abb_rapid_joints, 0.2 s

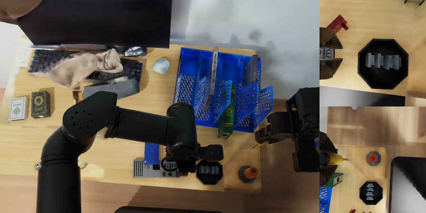R joints -116 -64 117 -108 0 -50 81, 363 -244 239, 0 0 -100, -7 100 0, 22. L joints 91 167 70 -101 98 69 16, 297 -14 26, 0 -1 -100, -100 -8 0, 19. Camera 148 61 1071, 34 2 -94, 6 -100 0
T_ROB_R: MoveAbsJ [-115.6,-64.3,116.6,-107.7,-0.4,-50.4,81.5], vmax, fine, tool0;
T_ROB_R: g_MoveTo 22.1;
T_ROB_L: MoveAbsJ [90.9,166.9,70.0,-100.6,98.4,68.8,15.7], vmax, fine, tool0;
T_ROB_L: g_MoveTo 19.3;

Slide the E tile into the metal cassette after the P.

T_ROB_R: g_MoveTo 0.0;
T_ROB_L: MoveAbsJ [90.7,166.5,69.8,-101.0,98.4,69.0,15.8], vmax, fine, tool0;
T_ROB_L: g_MoveTo 0.0;
